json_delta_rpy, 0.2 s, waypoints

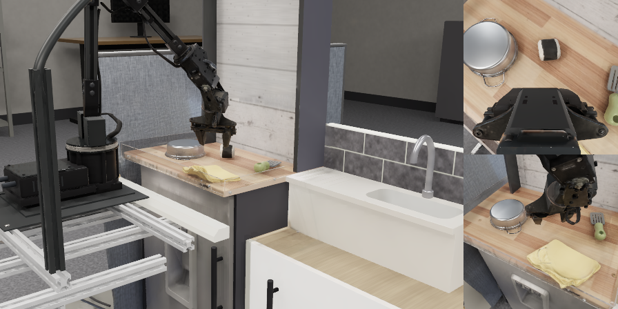R 284 -3 60, 37 36 -86, 62 -78 -6, 43. Camera -426 -921 322, 62 75 -25, 77 -64 1

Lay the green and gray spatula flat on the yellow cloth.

{"arm": {"position": {"x": 16.3, "y": -25.2, "z": -2.3}, "rotation": {"roll": -5.2, "pitch": 6.2, "yaw": -4.4}, "grip": 0.82}}
